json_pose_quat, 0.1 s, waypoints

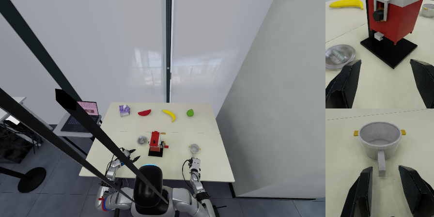R 266 -280 46, 91 -22 -35, -23 -97 1, 32. L 283 155 108, 61 -74 -29, -77 -64 1, 59. Camera -76 -66 1005, 67 3 -74, 1 -100 -3
{"right": {"position": [0.266, -0.280, 0.046], "rotation": [0.070, 0.817, -0.092, 0.565], "gripper": 0.032}, "left": {"position": [0.283, 0.155, 0.108], "rotation": [0.257, 0.728, -0.336, 0.540], "gripper": 0.059}}

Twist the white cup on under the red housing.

{"right": {"position": [0.279, -0.280, 0.035], "rotation": [0.068, 0.817, -0.095, 0.564]}, "left": {"rotation": [0.255, 0.728, -0.337, 0.540], "gripper": 0.060}}
